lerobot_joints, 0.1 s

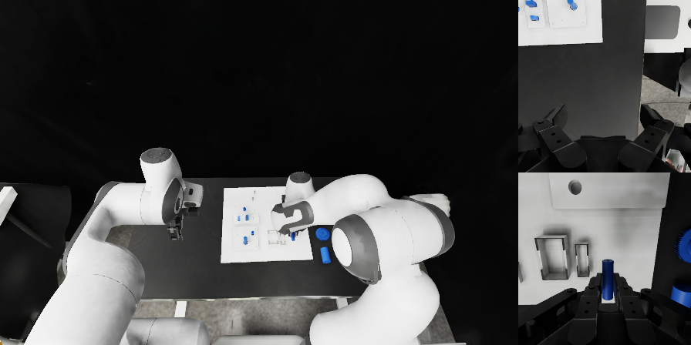R joints -7 7 19 -145 -6 146 -29, 422 -152 82, -10 -4 -99, 3 -100 3, 13. L joints 0 -40 -1 -153 0 112 45, 331 247 307, -2 1 -100, -100 1 2, 85. Camera -111 21 1093, 65 -3 -76, -2 -100 2
{"right_j1.pos": -6.6, "right_j2.pos": 7.0, "right_j3.pos": 19.0, "right_j4.pos": -145.2, "right_j5.pos": -5.7, "right_j6.pos": 145.9, "right_j7.pos": -28.8, "right_grip.pos": 15, "left_j1.pos": -0.2, "left_j2.pos": -39.9, "left_j3.pos": -0.9, "left_j4.pos": -152.5, "left_j5.pos": 0.0, "left_j6.pos": 111.9, "left_j7.pos": 44.9, "left_grip.pos": 100}

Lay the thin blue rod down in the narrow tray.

{"right_j1.pos": -5.4, "right_j2.pos": 12.7, "right_j3.pos": 19.7, "right_j4.pos": -140.8, "right_j5.pos": -4.7, "right_j6.pos": 144.3, "right_j7.pos": -27.4, "right_grip.pos": 0, "left_j1.pos": -0.2, "left_j2.pos": -39.9, "left_j3.pos": -0.9, "left_j4.pos": -152.5, "left_j5.pos": 0.0, "left_j6.pos": 111.9, "left_j7.pos": 44.9, "left_grip.pos": 100}
